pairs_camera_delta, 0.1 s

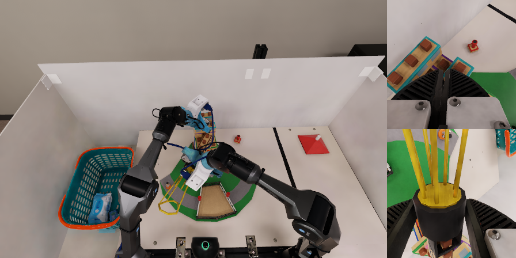R -1 140 779, -35 25 90, -80 -58 -15, 54. L 52 -34 881, 53 6 85, 68 56 -46, 0. Camera 905, -1 -63 -78

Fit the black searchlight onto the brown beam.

R: position x=+3 y=-6 z=+4 rotation rx=-0.8 ry=-0.5 rz=+0.2 grip=-41 | L: position x=+0 y=+5 z=+4 rotation rx=-1.4 ry=-0.4 rz=+0.7
